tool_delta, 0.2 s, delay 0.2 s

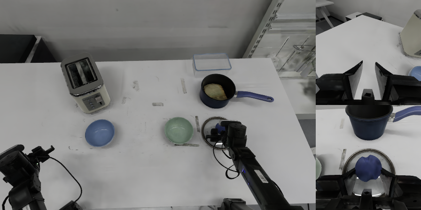R 291 829 346, 2 71 70, 100 0 -3, 53. L -477 708 203, -50 61 61, 77 0 63, 34. Camera 862, 0 86 51, 100 0 0

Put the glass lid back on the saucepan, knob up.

R500500500500500500477 L504486498506505495502
